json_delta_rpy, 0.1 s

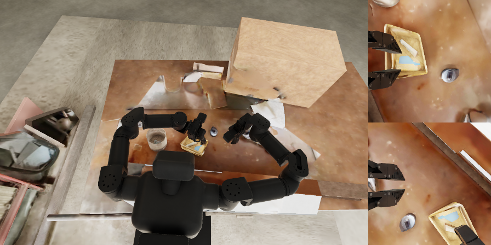R 408 -338 161, 0 0 -100, 73 69 0, 21. L 394 -127 139, 10 -11 -99, -39 -92 6, 39. Camera -150 -45 1297, 51 2 -86, 8 -100 2

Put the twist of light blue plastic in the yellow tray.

{"right": {"grip": 0.21}, "left": {"position": {"x": 2.1, "y": 0.5, "z": 1.0}, "rotation": {"roll": 0.0, "pitch": -0.2, "yaw": 0.2}}}
